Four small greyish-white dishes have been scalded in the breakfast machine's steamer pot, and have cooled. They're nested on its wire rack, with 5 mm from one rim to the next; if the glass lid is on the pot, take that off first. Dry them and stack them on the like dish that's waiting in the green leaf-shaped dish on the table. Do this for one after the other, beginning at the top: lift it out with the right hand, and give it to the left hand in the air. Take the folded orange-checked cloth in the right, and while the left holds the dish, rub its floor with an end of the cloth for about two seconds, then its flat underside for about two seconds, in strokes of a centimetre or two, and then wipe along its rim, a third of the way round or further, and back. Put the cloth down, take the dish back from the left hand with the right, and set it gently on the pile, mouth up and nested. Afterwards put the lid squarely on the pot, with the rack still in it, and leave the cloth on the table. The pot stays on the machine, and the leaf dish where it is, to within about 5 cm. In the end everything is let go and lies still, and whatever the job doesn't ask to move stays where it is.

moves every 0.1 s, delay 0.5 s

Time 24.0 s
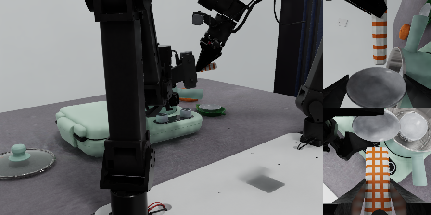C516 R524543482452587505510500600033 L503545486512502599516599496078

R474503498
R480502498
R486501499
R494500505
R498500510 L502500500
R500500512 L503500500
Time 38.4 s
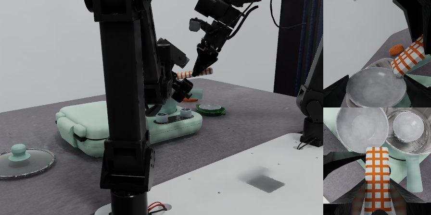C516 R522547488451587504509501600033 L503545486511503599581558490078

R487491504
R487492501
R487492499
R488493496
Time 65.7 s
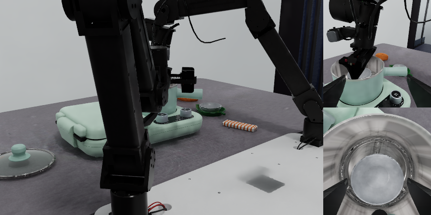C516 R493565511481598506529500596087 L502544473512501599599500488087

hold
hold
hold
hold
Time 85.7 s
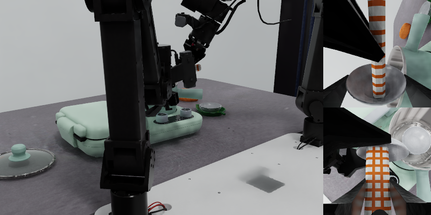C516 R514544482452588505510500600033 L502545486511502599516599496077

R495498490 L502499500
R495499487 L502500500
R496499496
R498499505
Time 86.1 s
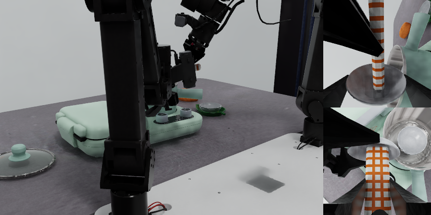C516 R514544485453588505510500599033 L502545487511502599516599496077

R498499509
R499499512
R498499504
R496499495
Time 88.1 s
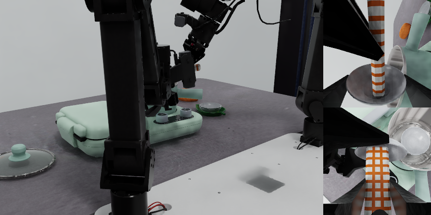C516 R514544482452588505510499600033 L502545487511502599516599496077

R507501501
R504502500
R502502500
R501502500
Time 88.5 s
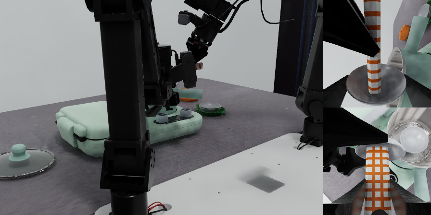C516 R516542482451587506510499599033 L503545486513502599516599496077

R501502499
R501502499
hold
hold
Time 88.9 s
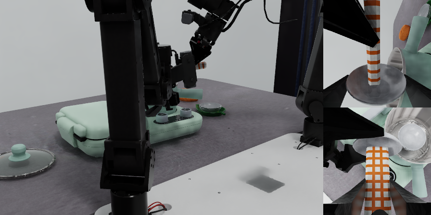C516 R518542483451587506511499599033 L503545486513502599516599496077

hold
R515497498 L500500500498500481490
R530494497 L500500500495500461490
R526494497 L500500500496500463490
R521497498 L500500500495500458490
R521498498 L500499500494500449490
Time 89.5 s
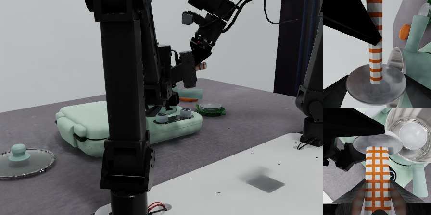C516 R518542483452587505510500600033 L503545486512502599516599496077

R515499498 L501499500494500441490
R505499499 L501500501493500438490
L501499501493500438490
L501499500494500438490
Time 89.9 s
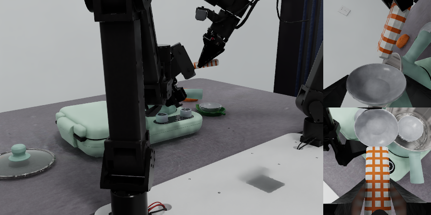C516 R526540482450587505510500600033 L503545486512502599553585492077

L501499500494500438490
L500498500494500438490
L500499500493501438490
L501499500493501438490
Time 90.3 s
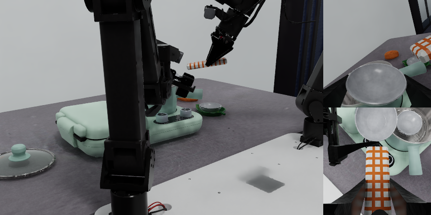C516 R531539482450587505510500600033 L503545486512502599595528488077

R493501499 L502500500493501439490
R485502499 L502501500493501439490
R479502499 L502501500493501439490
R477503500 L502500500493501439490
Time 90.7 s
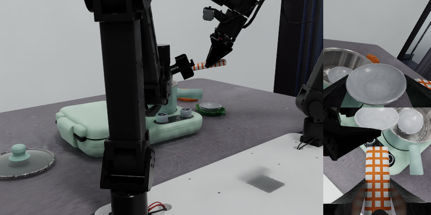C516 R531540482451587505509500600033 L503544486511502599587451491077

R478503500 L502500500496501461490
R479500501 L502500500499501484490
R484500501 L502499500500501497490
R488500501 L502499499
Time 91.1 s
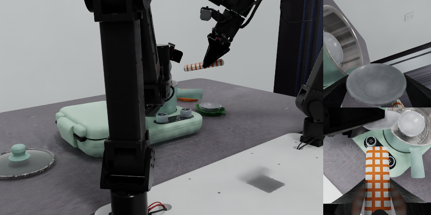C516 R528540481452587504509500600033 L503544486510502599527404499077

R494500505
R497499510 L502501500
R497499513 L503500499
R498499515 L503500499
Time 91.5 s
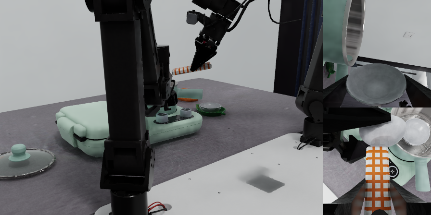C516 R520542481452588504509500600033 L503544487510502599483402504077

R497499504 L502500499
R496499495
R496499490
R496499488
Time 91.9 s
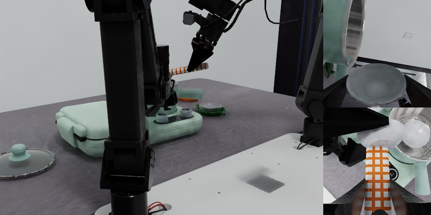C516 R519543482452588504510501600033 L503544487510502599483402504077

R496499497
R496499507
R497499511
R497499514
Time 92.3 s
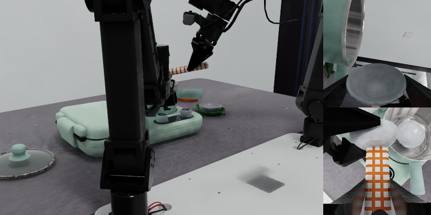C516 R519543484453588505510499600033 L503544487510502599483401504077

R496499505
R496499496
R496499491
R495499488
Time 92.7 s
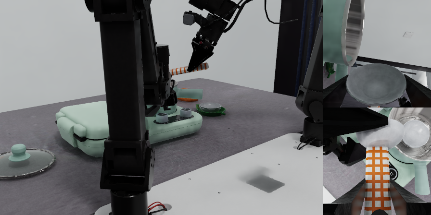C516 R519543482453588504509501600033 L503544487511502599484401504077

R496499497
R497499507
R497499511
R497499514
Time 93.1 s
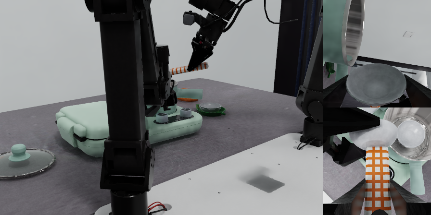C516 R519543484453588505510499600033 L503544486511502599484401504077

R497499505
R496499495
R496499490
R496499488
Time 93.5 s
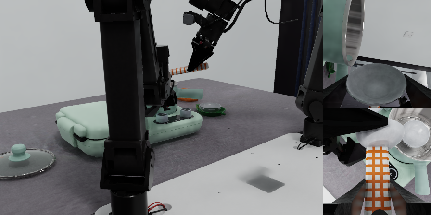C516 R519543482453588504510501600033 L503544486511502599484401504077

R500498495
R504498501
R506498504
R506499504
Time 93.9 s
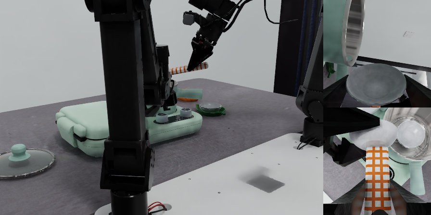C516 R519543483453588505510499600033 L503544486511502599484401504077

R507500504
R508501503
R507501503
R504501502
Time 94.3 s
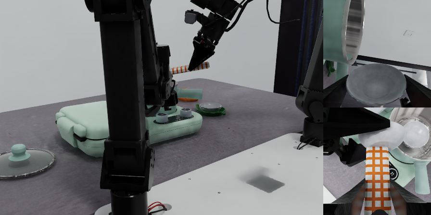C516 R520542481451587505509500600033 L504544486512502599484401504077

R502502501
R501502500
hold
hold
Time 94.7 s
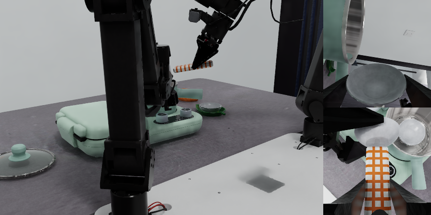C516 R522541482451587505510500599033 L504544486512502599484401504077

hold
R508500504 L500500501503500522490
R515498508 L500500500505500544490
R517496512 L500500500507500558490
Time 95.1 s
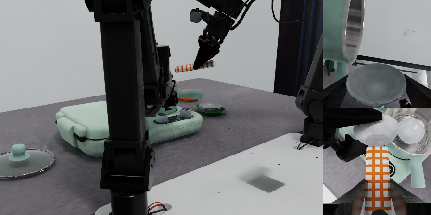C516 R523541483451587505510500599033 L503544486512502599484401504077

R515496514 L500499500507500561490
R506497515 L500500500507500562490
R498498514 L500500501506500558490
R495497509 L501500501504500540490
R494498507 L501500501504500537490
R494497506 L501499501505500538490
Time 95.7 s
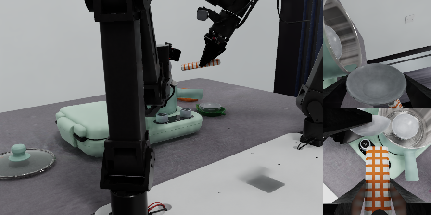C516 R528540486451587505511500599033 L503544486512502599535406497077

R494498506 L502498501505501538490
R495497503 L502498500503501524490
R495497504 L502498500504501529490
R494497505 L502498501505501539490
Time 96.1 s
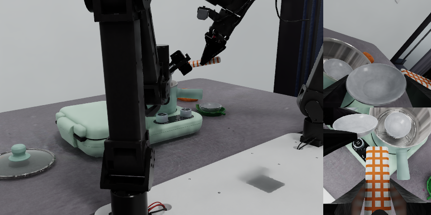C516 R528540491452588505510500599033 L503545486511502599584446492077

R495498504 L503499501505501537490
R496498503 L503499500505501543490
R496498503 L502498500506501552490
R497498502 L502498500505500537490
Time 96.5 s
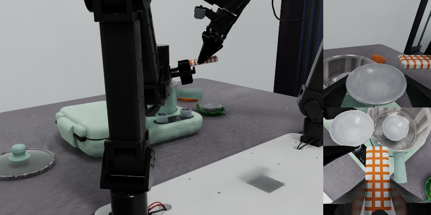C516 R526539493452588505510500599033 L503545486511502599598485489077

R498498501 L502499501502500516490
R498498500 L502499501501500503490
R498499500
L502498500
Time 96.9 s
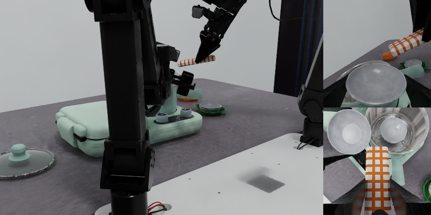C516 R525539495452588505510500599033 L503545486512502599592537488077

R498498500 L501498500
R499498500
hold
hold
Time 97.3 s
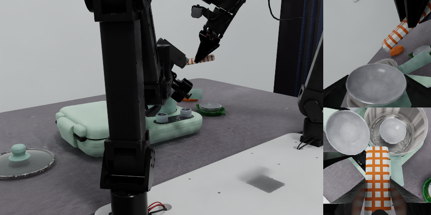C516 R525539495452588505510500600033 L503545486511502599580559490077

hold
R499507493
R499515485
R500517484
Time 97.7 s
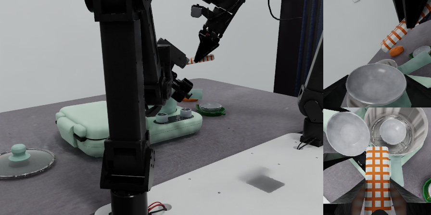C516 R524538495452587505510500600033 L503545486512501599581558490077

R499514488
R499510492
R499509494
R500505498
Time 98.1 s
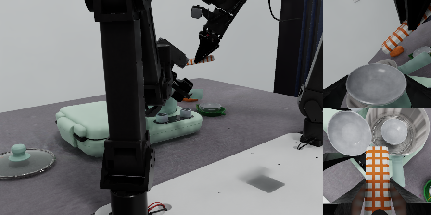C516 R524540493451587504509500600033 L503545486512501599581558490077

R500502500
R500501502
R499500504
R497498507
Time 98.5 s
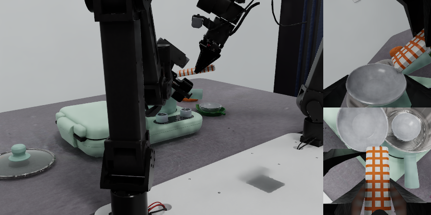C516 R524545488451587504508500600033 L503545486511501599581558490077

R495497510
R493495510
R491493510 L502499500
R488492508 L502499500
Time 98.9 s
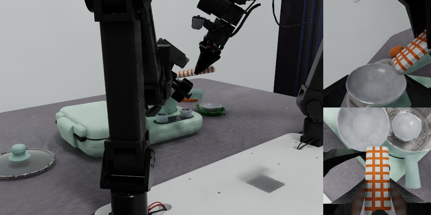C516 R524546488451587504509500600033 L503545486511502599581558490077

R487491506
R487491503
R486492501
R487493498
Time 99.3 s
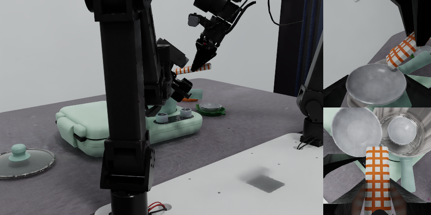C516 R522544491451587505510500600033 L503545486511501599581558490077

R487493496
R489495494
R491497494
R494499494
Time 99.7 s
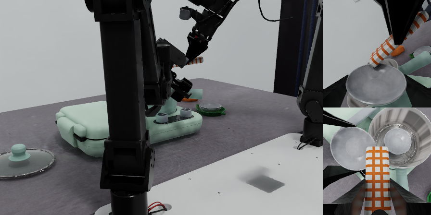C516 R516539493451587505510500600033 L503545486511501599581558490077

R495500495
R498501497
R499502498
R502504501
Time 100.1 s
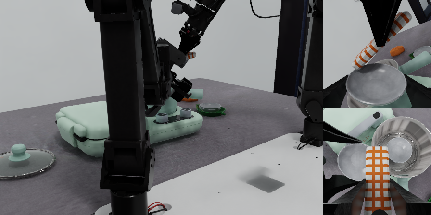C516 R511536492451587505509500600033 L503545486511501599581558490077

R503505503
R506507505
R509508507
R513511508
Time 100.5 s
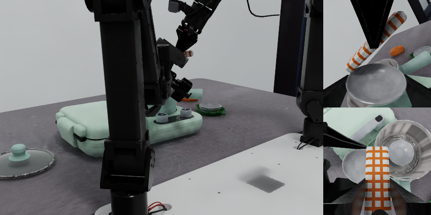C516 R509535490451587505509500600033 L503545486511502599581558490077

R515512507
R516513504
R516513502
R515513499
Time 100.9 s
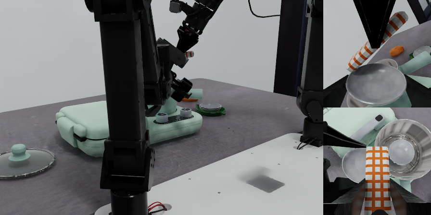C516 R510536491450587504509501600033 L503545486511502599581558490077

R515513497
R514513494
R513512492
R510510491
